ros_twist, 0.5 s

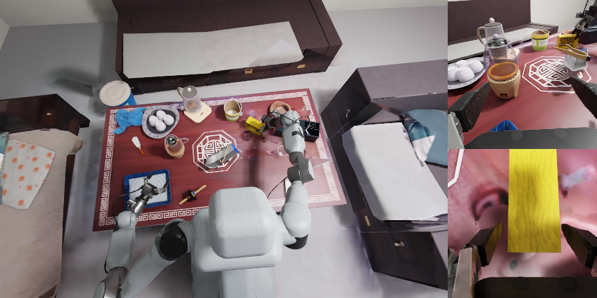R 686 -258 71, 30 40 -86, 80 -60 0, 78. L 338 372 219, 82 -51 -26, -53 -85 0, 96. Camera 0 40 1411, 37 -2 -93, -7 -100 0

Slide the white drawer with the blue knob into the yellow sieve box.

right_twist: {linear: {x: 0.000, y: -0.003, z: 0.001}, angular: {x: 0.00, y: 0.00, z: 0.00}}
right_gripper: {position: 0.074}
left_twist: {linear: {x: 0.000, y: 0.000, z: 0.000}, angular: {x: 0.00, y: 0.00, z: 0.00}}
left_gripper: {position: 0.097}
